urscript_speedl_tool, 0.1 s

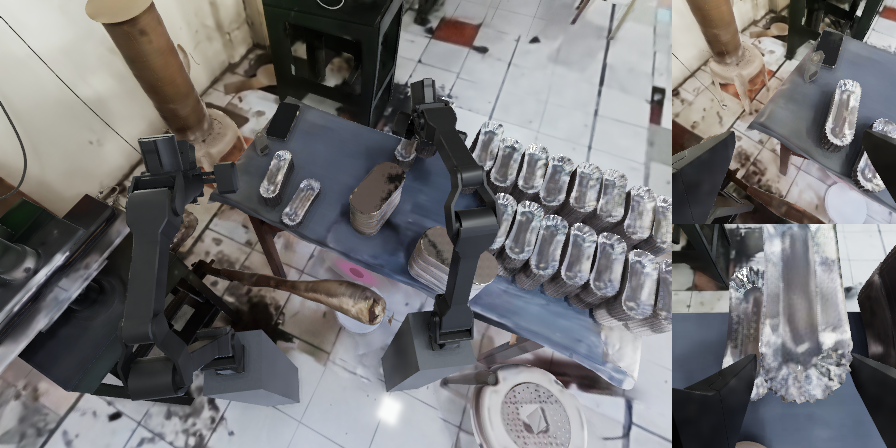R 240 744 682, 27 79 55, 90 1 -45, 58. L -312 621 473, -7 65 76, 100 -1 10, 86. Camera 915, -2 87 48, 100 2 0

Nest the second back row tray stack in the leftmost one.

speedl(in_tool([-0.011, -0.151, 0.005, 0.00, 0.00, 0.00]), a=5) # right
rq_move(101) # right
speedl(in_tool([0.000, 0.000, 0.000, 0.00, 0.00, 0.00]), a=5) # left
rq_move(1) # left
